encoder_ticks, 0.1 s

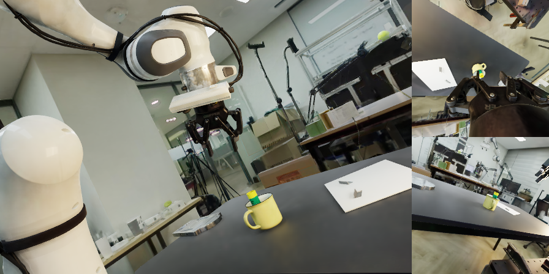R joints 10 -25 -22 -153 18 134 -47, 420 -15 280, 17 34 -92, -44 86 24, 62. Camera -86 -463 286, 72 69 7, 64 -63 -44
2164,1761,1797,313,2256,3577,1512,62

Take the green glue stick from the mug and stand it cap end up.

2254,1830,1720,321,2385,3652,1311,62
